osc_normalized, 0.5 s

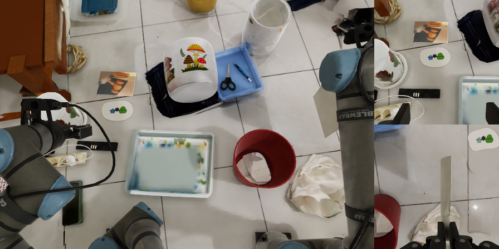R 495 -440 443, -1 -13 -99, 13 -98 13, 9. L 373 369 432, 47 0 -89, -1 -100 0, 88. Camera 147 4 1117, 33 4 -94, 2 -100 -4

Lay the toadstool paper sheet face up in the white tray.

[-0.304, 0.718, 0.249, -0.155, -0.008, -0.054, 1.00, 0.000, 0.000, 0.000, 0.000, 0.000, 0.000, -1.00]
